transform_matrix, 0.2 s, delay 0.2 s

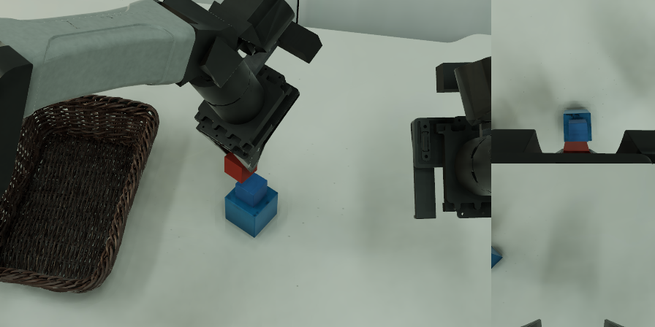R 275 -192 166, 57 10 -82, 16 -99 -1, 74. L 339 55 135, 34 -25 -91, -55 -83 2, 25. Camera -220 -23 860, 60 8 -79, 13 -99 0
right matrix: 0.808 0.164 0.566 0.275 0.131 -0.986 0.099 -0.192 0.575 -0.006 -0.818 0.166; gripper: 0.074
left matrix: 0.761 -0.550 0.344 0.339 -0.492 -0.835 -0.248 0.055 0.424 0.019 -0.906 0.135; gripper: 0.025

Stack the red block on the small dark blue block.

right matrix: 0.807 0.164 0.567 0.275 0.131 -0.986 0.099 -0.192 0.576 -0.006 -0.818 0.166
left matrix: 0.767 -0.533 0.357 0.339 -0.482 -0.846 -0.228 0.052 0.423 0.003 -0.906 0.120; gripper: 0.000
